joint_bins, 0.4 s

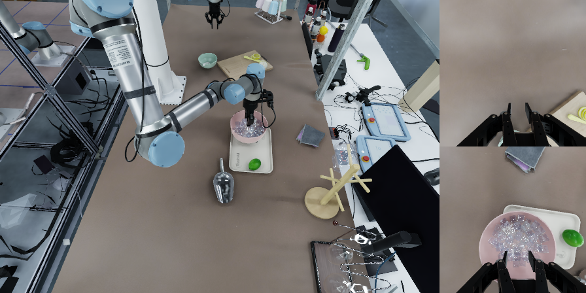R joints 50 -69 100 -89 122 42, 521 -344 122, 0 0 -100, 14 -99 0, 52. L joints -40 -67 -129 -113 -117 216, 285 507 163, 1 0 -100, 99 -10 1, 36. Camera 425 -1130 1004, -4 57 -82, 100 7 0

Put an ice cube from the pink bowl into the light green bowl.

128 129 126 129 128 135 155 128 128 128 128 128 128 105
